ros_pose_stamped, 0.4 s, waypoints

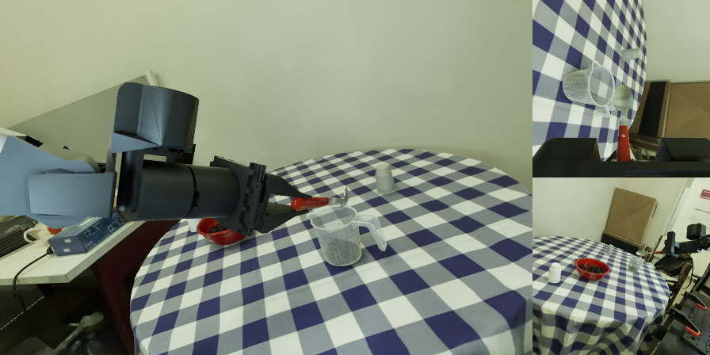R 407 -222 183, 86 -19 -48, 41 -32 86, 15. Camera 127 -388 334, 77 56 -30, 49 -82 -29
pose: {position: {x: 0.4075, y: -0.2219, z: 0.1829}, orientation: {x: 0.726, y: 0.460, z: 0.364, w: 0.359}}
gripper: {position: 0.0149}

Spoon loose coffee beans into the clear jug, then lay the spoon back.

pose: {position: {x: 0.4080, y: -0.2229, z: 0.1839}, orientation: {x: 0.718, y: 0.472, z: 0.355, w: 0.368}}
gripper: {position: 0.0000}
